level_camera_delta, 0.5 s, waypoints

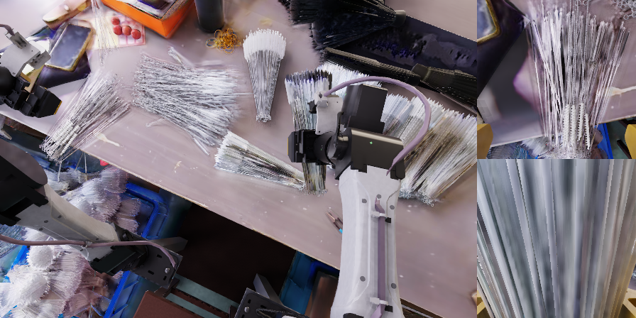R 163 623 176, -13 94 33, 99 11 6, 60. L -436 637 302, 23 95 22, 81 -6 -58, 93. Camera 784, 1 97 23, 100 -1 0

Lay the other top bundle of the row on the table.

R403478490504464510460 L501482501505501502501
